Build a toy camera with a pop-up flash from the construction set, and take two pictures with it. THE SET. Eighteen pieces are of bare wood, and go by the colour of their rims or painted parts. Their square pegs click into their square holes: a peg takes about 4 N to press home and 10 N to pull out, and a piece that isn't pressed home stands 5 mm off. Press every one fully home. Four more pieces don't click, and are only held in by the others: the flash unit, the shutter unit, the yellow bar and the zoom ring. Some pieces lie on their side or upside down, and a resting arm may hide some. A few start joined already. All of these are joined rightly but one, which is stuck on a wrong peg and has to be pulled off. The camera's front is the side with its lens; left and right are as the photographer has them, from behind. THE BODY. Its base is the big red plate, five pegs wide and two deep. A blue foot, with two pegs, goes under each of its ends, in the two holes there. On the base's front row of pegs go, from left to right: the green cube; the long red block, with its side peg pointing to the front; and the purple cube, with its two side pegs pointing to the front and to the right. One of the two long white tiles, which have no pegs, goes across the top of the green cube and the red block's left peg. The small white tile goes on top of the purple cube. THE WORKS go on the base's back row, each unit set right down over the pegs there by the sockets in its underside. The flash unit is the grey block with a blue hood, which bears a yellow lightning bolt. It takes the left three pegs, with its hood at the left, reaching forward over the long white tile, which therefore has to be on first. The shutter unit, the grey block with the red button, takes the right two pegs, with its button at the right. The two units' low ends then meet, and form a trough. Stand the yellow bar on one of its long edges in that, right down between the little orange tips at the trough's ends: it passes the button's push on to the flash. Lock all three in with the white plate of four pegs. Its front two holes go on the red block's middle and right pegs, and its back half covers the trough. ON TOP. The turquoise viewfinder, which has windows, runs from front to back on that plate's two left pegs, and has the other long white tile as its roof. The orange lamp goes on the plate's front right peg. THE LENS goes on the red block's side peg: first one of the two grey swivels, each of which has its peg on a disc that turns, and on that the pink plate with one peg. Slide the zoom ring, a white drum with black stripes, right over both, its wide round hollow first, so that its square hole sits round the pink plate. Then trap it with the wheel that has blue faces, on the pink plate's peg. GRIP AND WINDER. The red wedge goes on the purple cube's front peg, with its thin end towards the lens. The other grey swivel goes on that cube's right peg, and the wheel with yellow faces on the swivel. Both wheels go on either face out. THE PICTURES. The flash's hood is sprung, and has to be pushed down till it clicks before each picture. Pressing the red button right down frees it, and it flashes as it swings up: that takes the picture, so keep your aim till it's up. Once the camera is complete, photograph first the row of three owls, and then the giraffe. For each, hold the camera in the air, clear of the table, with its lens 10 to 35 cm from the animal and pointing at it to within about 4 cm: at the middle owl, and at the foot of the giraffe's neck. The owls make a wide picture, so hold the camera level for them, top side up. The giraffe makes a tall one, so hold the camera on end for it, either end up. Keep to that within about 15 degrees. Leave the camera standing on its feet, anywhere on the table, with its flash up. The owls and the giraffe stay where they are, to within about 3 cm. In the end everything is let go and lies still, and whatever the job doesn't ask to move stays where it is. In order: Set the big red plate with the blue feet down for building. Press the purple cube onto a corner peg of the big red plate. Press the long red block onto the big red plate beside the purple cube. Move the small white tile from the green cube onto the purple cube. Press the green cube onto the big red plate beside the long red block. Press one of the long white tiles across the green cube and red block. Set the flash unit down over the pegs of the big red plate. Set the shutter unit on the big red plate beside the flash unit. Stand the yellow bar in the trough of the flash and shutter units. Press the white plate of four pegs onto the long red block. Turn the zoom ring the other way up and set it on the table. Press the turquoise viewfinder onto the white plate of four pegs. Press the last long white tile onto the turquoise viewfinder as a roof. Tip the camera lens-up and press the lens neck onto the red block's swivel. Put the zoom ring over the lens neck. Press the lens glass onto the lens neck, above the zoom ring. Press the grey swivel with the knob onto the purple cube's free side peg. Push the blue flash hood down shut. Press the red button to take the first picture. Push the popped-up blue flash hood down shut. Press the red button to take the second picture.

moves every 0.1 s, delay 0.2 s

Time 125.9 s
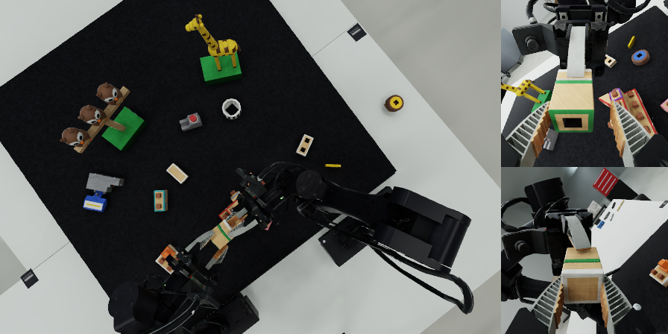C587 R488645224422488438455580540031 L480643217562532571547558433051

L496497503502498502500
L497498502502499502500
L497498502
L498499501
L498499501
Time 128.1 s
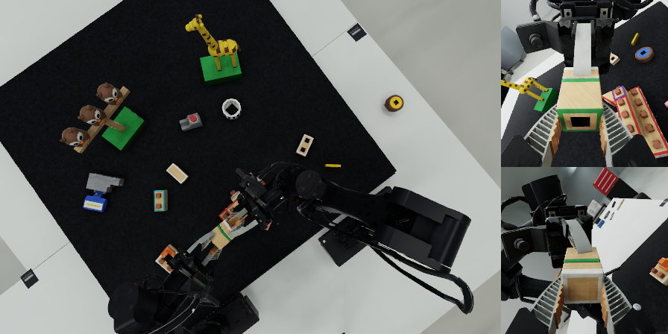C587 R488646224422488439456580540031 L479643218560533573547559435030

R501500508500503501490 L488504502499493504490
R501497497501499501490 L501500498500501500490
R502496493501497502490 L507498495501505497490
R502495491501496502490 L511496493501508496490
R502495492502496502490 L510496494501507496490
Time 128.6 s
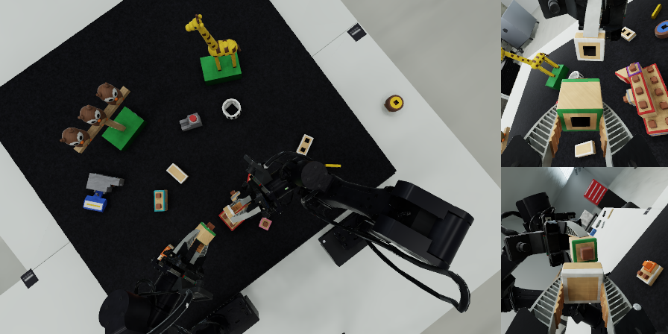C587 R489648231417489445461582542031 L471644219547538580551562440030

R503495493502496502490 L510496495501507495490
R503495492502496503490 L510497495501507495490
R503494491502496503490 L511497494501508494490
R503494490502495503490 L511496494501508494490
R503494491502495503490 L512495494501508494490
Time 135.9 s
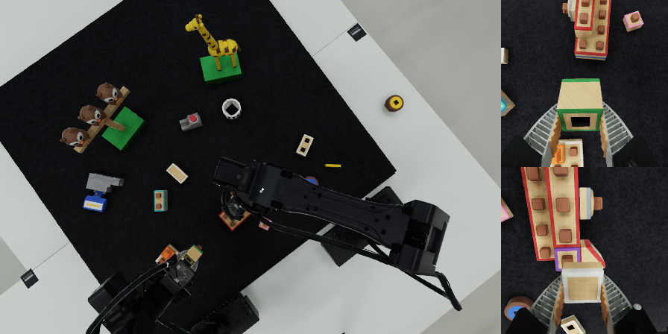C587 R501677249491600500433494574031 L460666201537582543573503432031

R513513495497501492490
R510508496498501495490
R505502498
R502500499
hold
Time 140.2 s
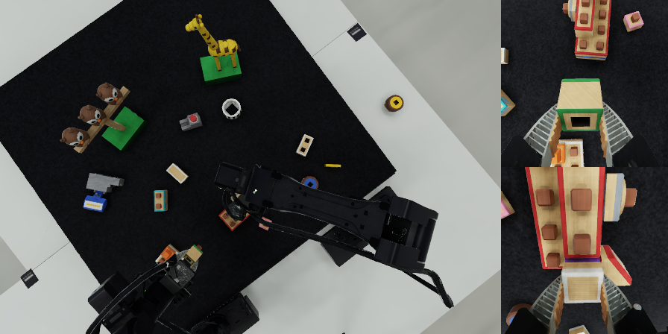C587 R504687247499600499432500573031 L460666201537582543573503432031

hold
R502504499499500499490
R505508499
R505508499499500498490
R506509498498500497490
R508509498498500495490
R508509498498500495490
R508509498498500495490
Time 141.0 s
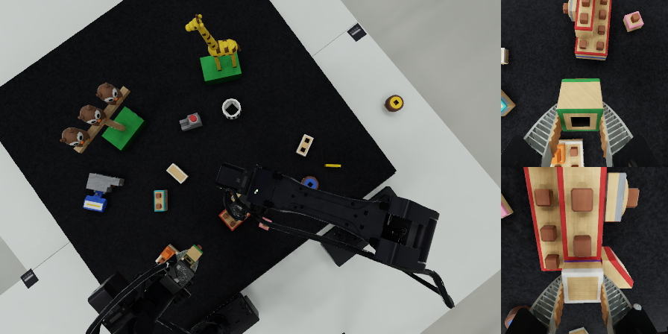C587 R505688247499600499432500573031 L460666201537582543573503432031

R508509498498500495490
R505505499498500497490
R502501499499500498490
R502501499
R502501499
R502501499
R502501499
R502501499
R502501499
R502501499
R502501499
R503501499
R503501499
R502501499
R502501499
R502501499
R501499500499500500490
R500498500500500501490
R500498500500500501514
R500499500500500501511
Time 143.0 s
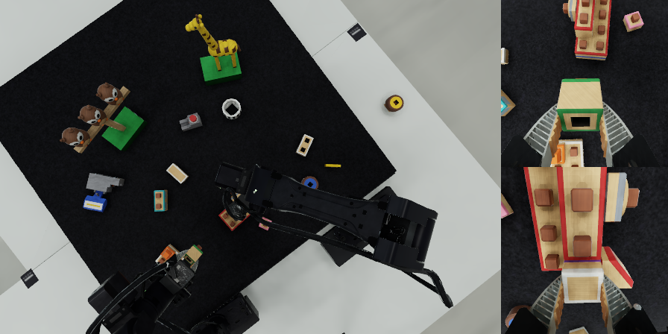C587 R505688247499600499432500573031 L460666201537582543573503432031

R500499500500500501509
R495496502501500504500
R494483502501500504500
R495471502501500504500
R489470501499506509500 L503491512507500498490
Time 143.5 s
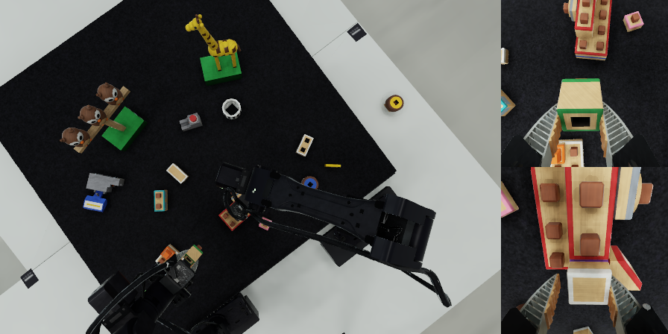C587 R506689246502600497432504573042 L460666201537582543573503432031

R482470502497513514500 L506481524514501497490
R483476502498512513500 L506482522513500497490
R480481504497515515511 L507482526516500497490
R475484504496517517511 L509482530519501496490
R471483505494520520506 L513482532522503494490
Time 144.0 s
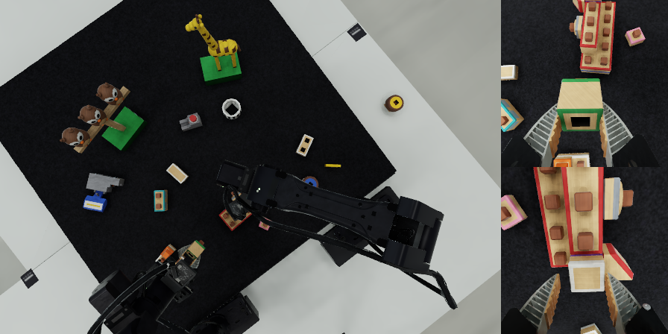C587 R505684245497600493439504579046 L463662206540576551572509431031

R470482505493522522500 L516483531523504492490
R468481505492522522500 L518482529524505492490
R467480505492522523500 L520480527524506492490
R466479506491521523500 L522478523524508492490
R467478507490521523500 L523477521524509491490
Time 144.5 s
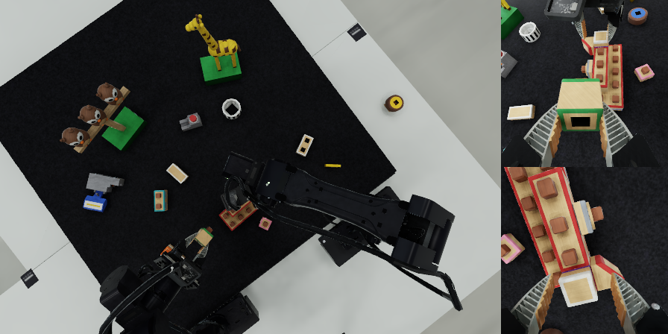C587 R501684246482597486459505591052 L469659215548560564569519431031

R466475508490521524500 L526477516523511492490
R466473508489520524500 L528476512523512492490
R467470508488520525500 L531476509522513493490
R467467509488519525500 L533476508521514493490
R469465508487518525500 L531479509517511495490
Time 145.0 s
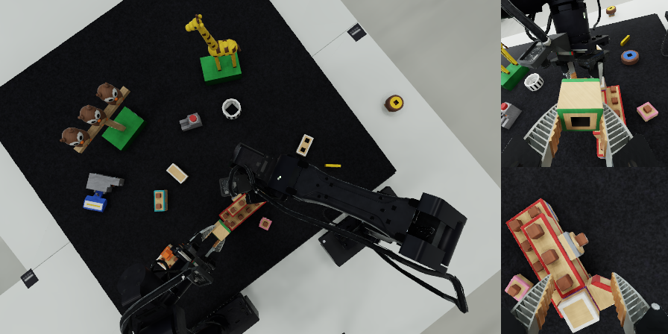C587 R496683246462590479482515597052 L480654220563537569562530428031

R469463508487517525500 L526481511514507496490
R472461508486516525500 L514485510510502498490
R474459509485515526500 L504489509507499499490
R476456509485514526500 L497493508504497500490
R478454508484513526500 L497496506503497500490
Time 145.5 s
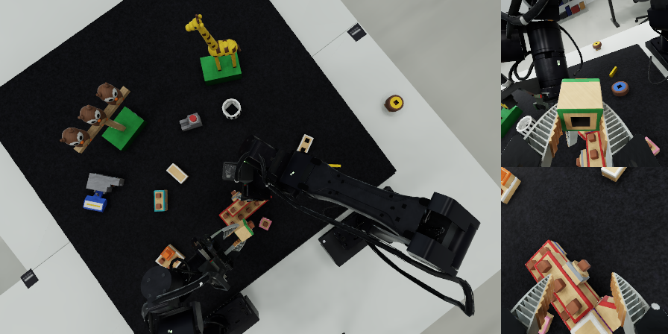C587 R492679247442577474502533594052 L492649221574521563554537424031

R480452506484511526500 L497499505502497501490
R483450506483510526500 L497500504501497501490
R488448505483508526500 L497501504
R491446504483506526500 L497501503
R496444500483504526500 L498501502
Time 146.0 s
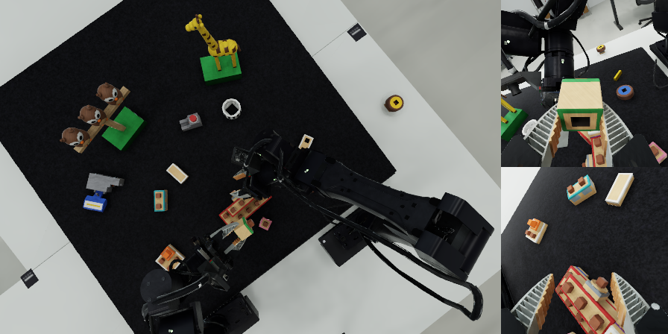C587 R491674248425558469510557582052 L492648222574519565555539426031

R500443498482502526500
R506443494482499525500
R511442492482497525500
R518443486483493523500
R522445482484491521500
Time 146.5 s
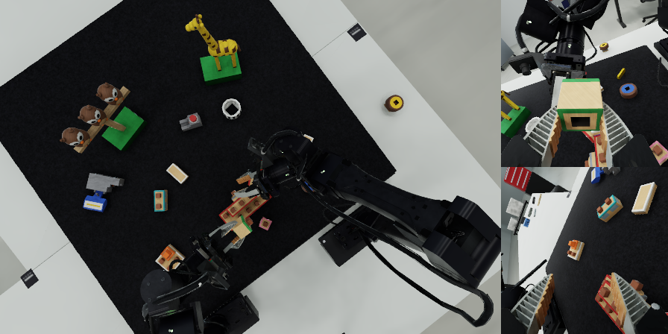C587 R494665246414533462505580559052 L491648223572520566556539427031

R517452485491492518500
R516458484495491516500
R515464485498492514500
R515469485499492512500
R514471487500493511500
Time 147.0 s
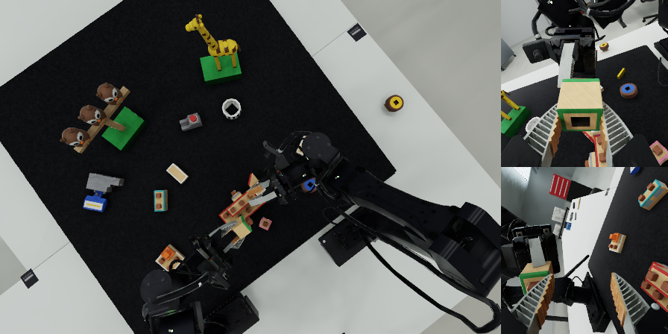C587 R501657240414511451491593537052 L491648223572520566556539427031

R510473491502495511500
R507476492504497510500
R504478492505498510500
R502479491506498509500
R501480492506498509500
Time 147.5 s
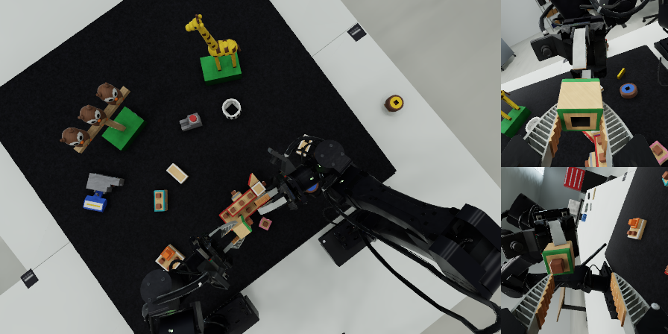C587 R506654235417504444487595527052 L491648223572520566556539427031

R501480490505498509500
R501482490505498509500
R501483493506499509500
R500482497507500509500
R499483499507500509500
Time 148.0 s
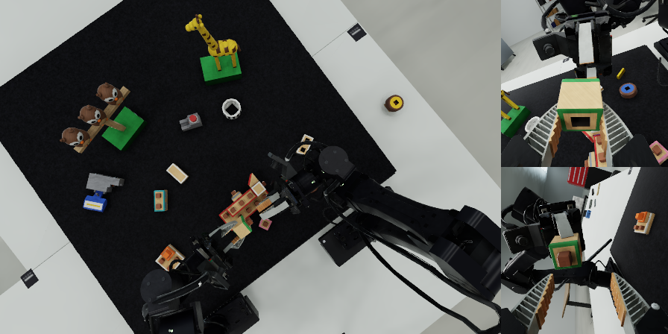C587 R507653232419502442486596524052 L491648223572520566556539427031

R499484499507500509500
R499484499508500509500
R499485499507501509500
R499486500507501508500
R499488500506501507500
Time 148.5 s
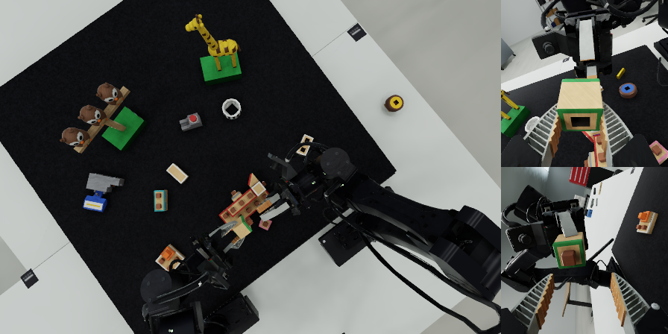C587 R507651231419501441484596524052 L491648223572520566556539427031

R499493501504501504500
R499496501502501502500
R499498501
R499499501
R499499501
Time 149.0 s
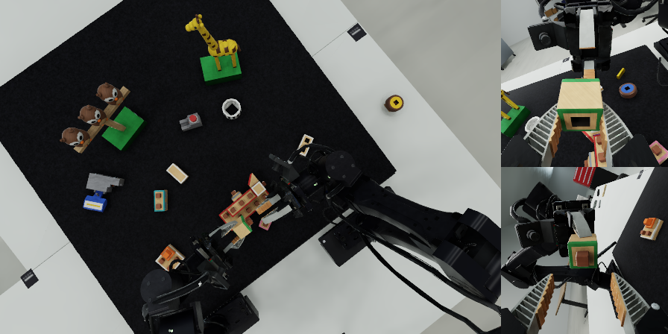C587 R507649231419499441478593529052 L491648223572520566556539427031

R499500502
hold
hold
R493500500501498500500
R487499499501495499500
